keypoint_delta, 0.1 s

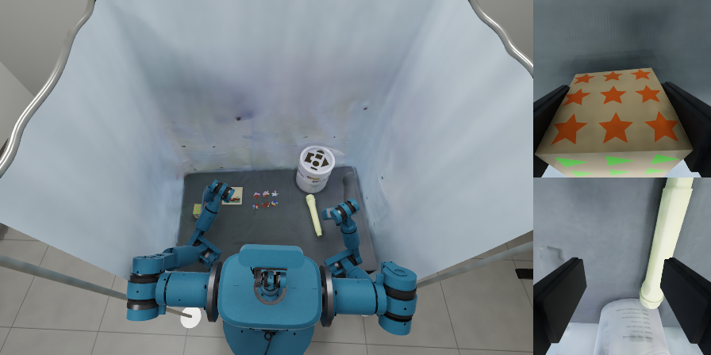R 328 1258 528, -4 96 26, -99 0 -15, 54. L -331 1326 582, -34 94 0, 1 1 -100, 56. Camera 1382, 0 86 51, 100 0 0

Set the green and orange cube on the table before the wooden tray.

R500500500504500501495500499 L559498473490500529514500502
